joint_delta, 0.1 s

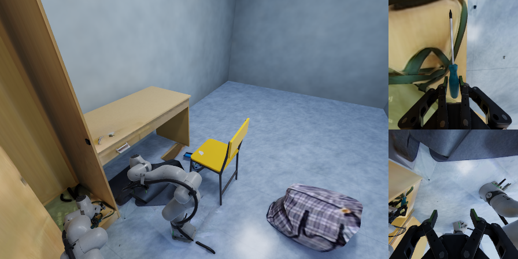R joints -12 -37 5 -145 13 101 56, 325 -294 328, -9 18 -98, -91 -42 1, 90. L joints -11 36 -20 -94 14 127 66, 603 -18 117, 0 -1 -100, -98 18 0, 36. Camera -469 442 1590, 33 -77 -55, -92 -39 0

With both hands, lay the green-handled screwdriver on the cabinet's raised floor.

R500500500500500500500501 L502493498500497492501516
